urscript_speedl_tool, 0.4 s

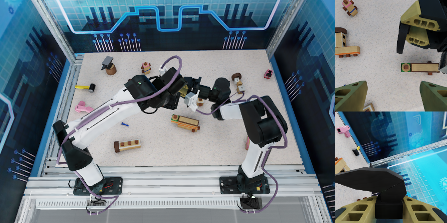R 30 723 537, -96 -7 28, 15 -95 26, 25. L -21 656 439, 12 80 58, 96 6 -28, 58. Camera 933, -2 87 49, 100 2 0

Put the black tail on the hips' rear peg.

speedl(in_tool([0.032, 0.018, 0.024, 0.08, 0.20, -0.33]), a=5) # right
rq_move(222) # right
speedl(in_tool([0.000, 0.000, 0.000, 0.00, 0.00, 0.00]), a=5) # left
rq_move(97) # left
